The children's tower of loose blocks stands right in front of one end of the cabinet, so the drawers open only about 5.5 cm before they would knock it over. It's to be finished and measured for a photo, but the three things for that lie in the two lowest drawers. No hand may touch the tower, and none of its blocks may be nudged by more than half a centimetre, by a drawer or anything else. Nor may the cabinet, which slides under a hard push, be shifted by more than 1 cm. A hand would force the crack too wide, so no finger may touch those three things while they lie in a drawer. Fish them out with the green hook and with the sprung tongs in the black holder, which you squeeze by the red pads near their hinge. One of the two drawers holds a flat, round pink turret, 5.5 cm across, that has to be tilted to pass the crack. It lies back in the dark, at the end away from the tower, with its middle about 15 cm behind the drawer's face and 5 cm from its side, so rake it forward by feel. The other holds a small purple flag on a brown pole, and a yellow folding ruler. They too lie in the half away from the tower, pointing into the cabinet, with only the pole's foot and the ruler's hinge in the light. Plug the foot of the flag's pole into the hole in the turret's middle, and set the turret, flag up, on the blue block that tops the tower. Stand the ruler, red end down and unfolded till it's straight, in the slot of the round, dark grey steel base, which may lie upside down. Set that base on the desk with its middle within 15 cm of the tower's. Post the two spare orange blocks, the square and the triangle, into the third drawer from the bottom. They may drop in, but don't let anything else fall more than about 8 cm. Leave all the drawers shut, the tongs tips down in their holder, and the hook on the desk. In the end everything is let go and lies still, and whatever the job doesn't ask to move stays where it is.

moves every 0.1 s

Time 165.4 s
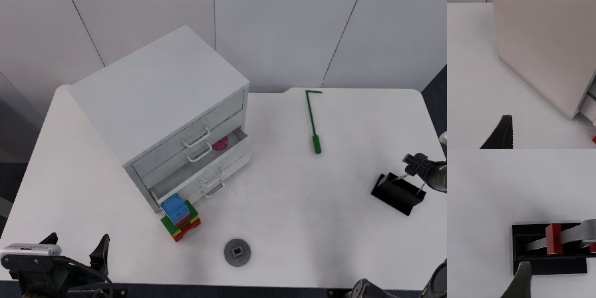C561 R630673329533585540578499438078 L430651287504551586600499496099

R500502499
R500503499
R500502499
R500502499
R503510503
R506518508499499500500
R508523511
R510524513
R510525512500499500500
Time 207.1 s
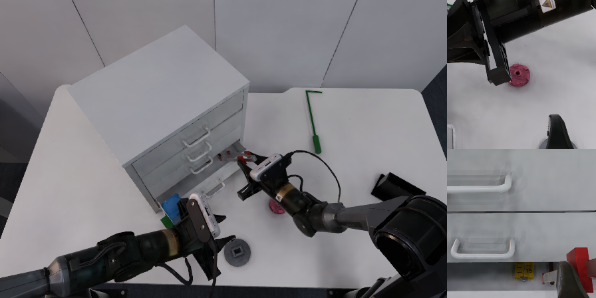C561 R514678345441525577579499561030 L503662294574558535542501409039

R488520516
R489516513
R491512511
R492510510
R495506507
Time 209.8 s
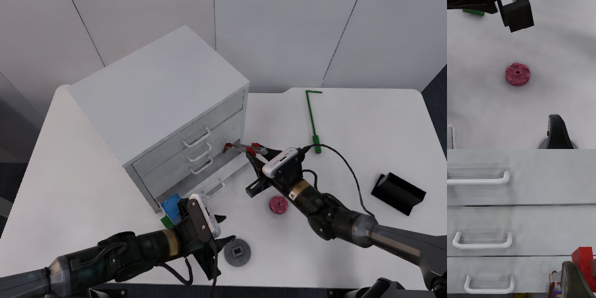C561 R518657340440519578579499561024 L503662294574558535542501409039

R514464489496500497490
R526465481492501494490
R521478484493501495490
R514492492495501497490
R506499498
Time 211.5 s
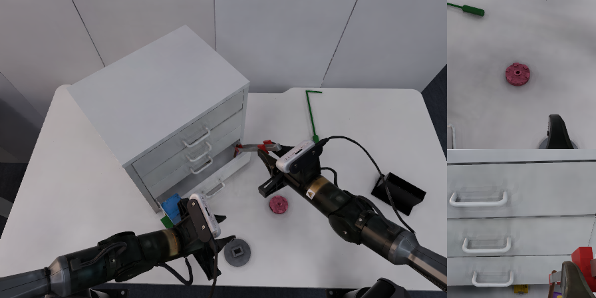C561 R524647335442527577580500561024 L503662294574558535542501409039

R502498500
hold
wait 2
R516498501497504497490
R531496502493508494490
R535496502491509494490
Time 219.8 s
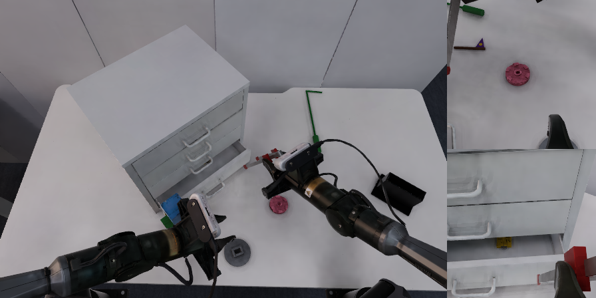C561 R528663337449544574582500557032 L503662294574558535542501409039

R487496490507495505500
R489495492506496504500
R488496492506496504500
R488497492506496504500
R491497494505497504500
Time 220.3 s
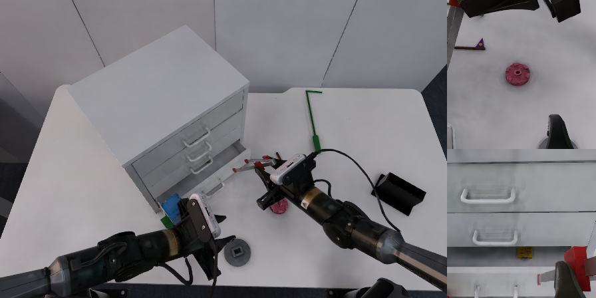C561 R523661332442535573578500562032 L503662294574558535542501409039

R492499495504498503500
R493501496503498502500
R493502496503498501500
R494502497503498502500
R495502498
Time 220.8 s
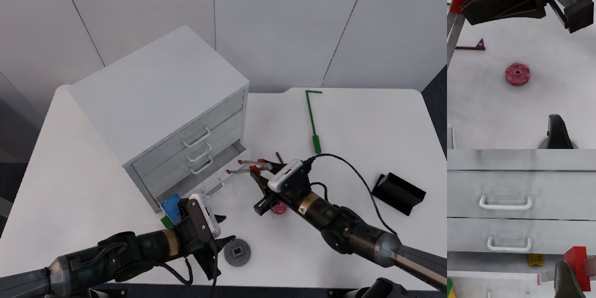C561 R521661330438531572576500565032 L503662294574558535542501409039

R497502500
R499502501
R500503501
R500503501
R500503502
R500503502
R500503502
R500503502
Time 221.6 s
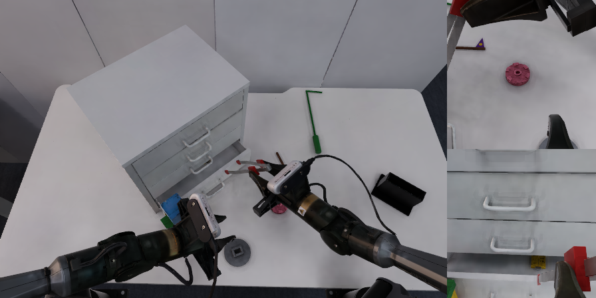C561 R520661329437530572575500566032 L503662294574558535542501409039

R500503502
R500503502
R500503502
R500502501
hold
hold
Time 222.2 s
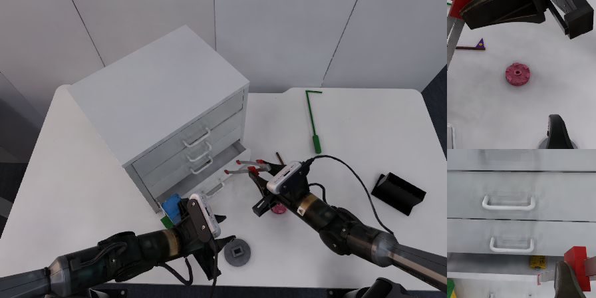C561 R520661329437530572575500566032 L503662294574558535542501409039

hold
R496505511501501501500
R491509521502502502500
R484512525503502503500
R482512525505501504500
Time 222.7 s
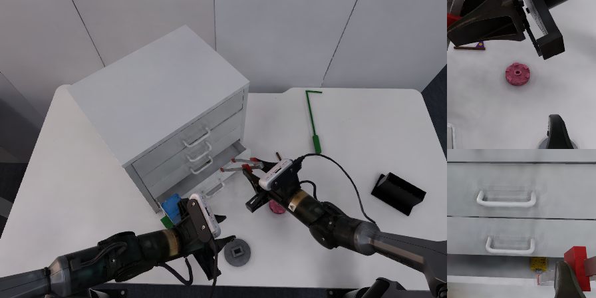C561 R516666334437529572576500565032 L503662294574558535542501409039

R482515519505500504500
R482519512505499504500
R481520511504499503500
R480518512504499503500
R479516514504499503500
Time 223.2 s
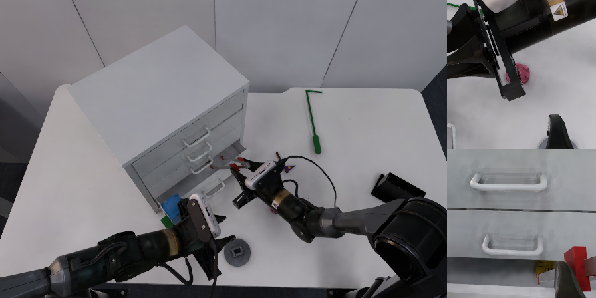C561 R509677339436524573575500566032 L503662294574558535542501409039

R479517514503499503500
R482514514503499503500
R485512513503499502500
R488510513502500502500
R489509513
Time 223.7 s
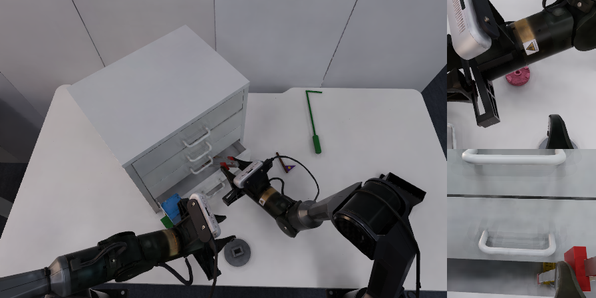C561 R503685344435522573575499567032 L503662294574558535542501409039

R492505509
R496500505
R498497502501500502491
R498497502501500501491
R499497502501500501494
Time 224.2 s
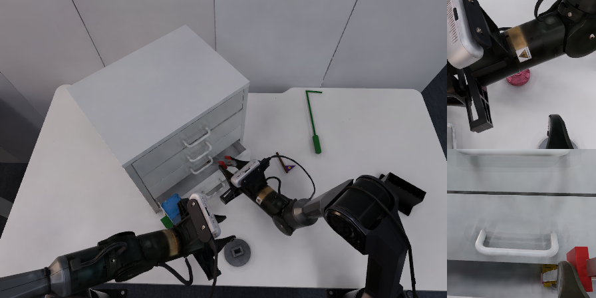C561 R501686346435521573575499567029 L503662294574558535542501409039

R499497502501500501495
R498497501501500501495
R505486498499500500505
R512476494498500498500
R518468491496501497500
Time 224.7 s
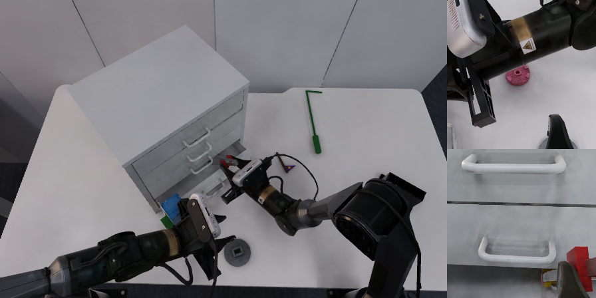C561 R503682344435522573575499567029 L503662294574558535542501409039

R520467489495501496500
R520467492493501495500
R520466495492502494500
R521468492493502494500
R521469489495501495500
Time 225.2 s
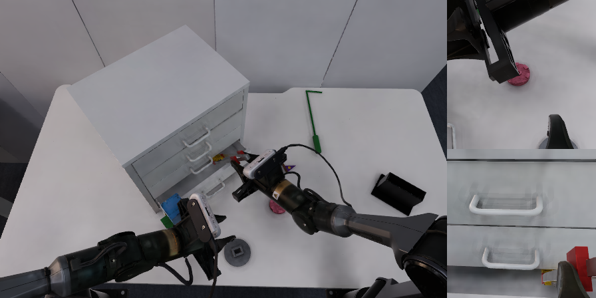C561 R510668340438532571575500566029 L503662294574558535542501409039

R520466490498501498500
R518464490
R509462497503501503500
R502459504507501505500
R500454505508501507500
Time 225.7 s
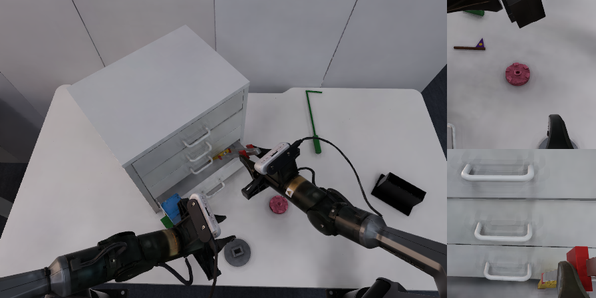C561 R514655338438529573576500565029 L503662294574558535542501409039

R502450503508501507500
R503446500506500505500
R503445499504500503500
R507459493
R510474489
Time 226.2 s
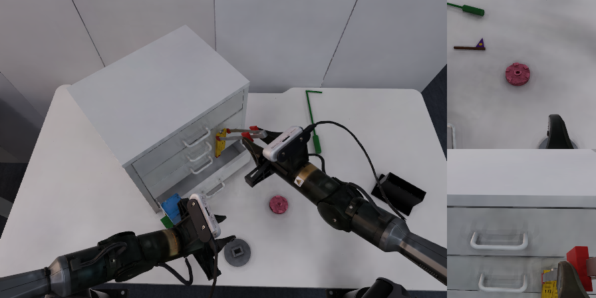C561 R515637338437521575576499565029 L503662294574558535542501409039

R512486487
R510490488499499500500
R509493490
R508494491
R508495492
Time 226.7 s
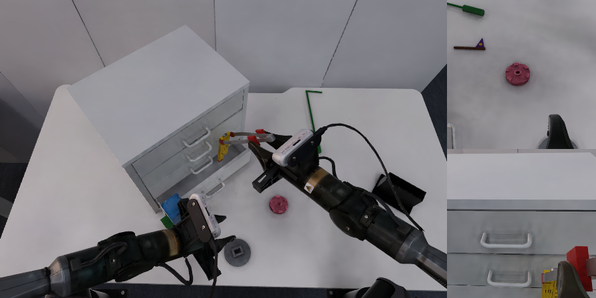C561 R518634333436521574575501566029 L503662294574558535542501409039

R509495493
R509495493500501499500
R507495495
R505496497
R504497498
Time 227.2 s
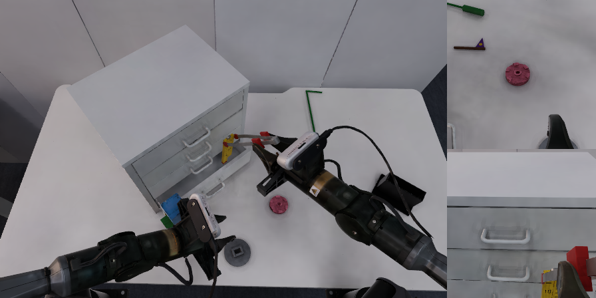C561 R520633332436522574576500565029 L503662294574558535542501409039

R503497498
R503497498
R503497498
R503497499
R502496499
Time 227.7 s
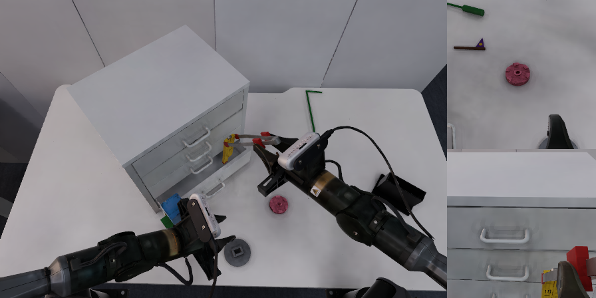C561 R520633332436522574576500565029 L503662294574558535542501409039

R501497499
R501497499
R501497499
R502497499
R502497499
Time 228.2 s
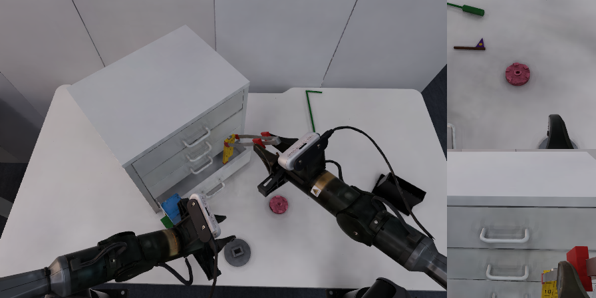C561 R520633332436522574576500565029 L503662294574558535542501409039

R501497499
R501497499
R501497500
R501497500
R501497500
R501497499
R501497499
R501497500
R501497500
R501497499
R501497499
R501497500
R501497500
R511498490 L506511509499498501500
R520500480499500500500 L513521518499497502500
